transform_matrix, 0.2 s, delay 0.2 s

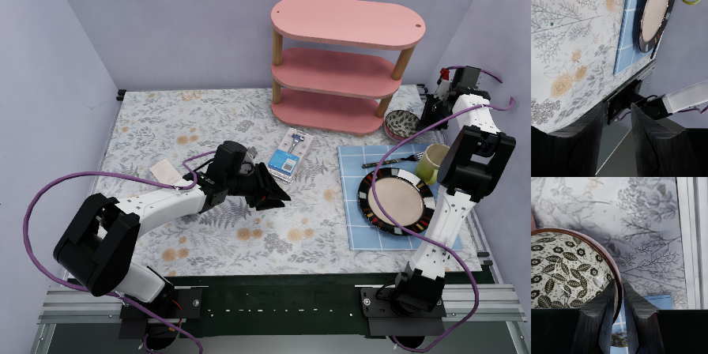R 538 -470 48, 55 4 -83, -20 -96 -18, 8. L 238 -8 121, 22 -80 -56, 16 -53 83, 26. Camera -128 24 852, 51 1 -86, 0 -100 -2
right matrix: 0.808 -0.200 0.554 0.538 -0.266 -0.963 0.040 -0.470 0.525 -0.179 -0.832 0.048; gripper: 0.008
left matrix: 0.961 0.163 0.225 0.238 0.278 -0.533 -0.799 -0.008 -0.011 0.830 -0.558 0.121; gripper: 0.026

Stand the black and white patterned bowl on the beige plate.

right matrix: 0.792 -0.232 0.564 0.521 -0.293 -0.956 0.019 -0.472 0.535 -0.180 -0.825 0.144; gripper: 0.000
left matrix: 0.961 0.163 0.224 0.238 0.277 -0.534 -0.799 -0.008 -0.011 0.830 -0.558 0.121
